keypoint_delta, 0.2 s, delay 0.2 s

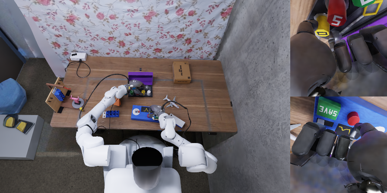R 55 1224 529, -30 95 -8, -27 -16 -95, 0, tips -48 -160 222, -50 -164 224, -21 -142 134, -1 -145 130, 17 -146 120. L 11 1268 750, 26 96 -8, 26 1 97, 26, tips -74 150 215, -76 188 216, -35 150 115, -16 152 116, 7 158 113. Camera 1306, 2 87 49, 100 -2 0

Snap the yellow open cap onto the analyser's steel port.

R500500500500500500500500500t500500500i500500500 L500469500494499475508500525
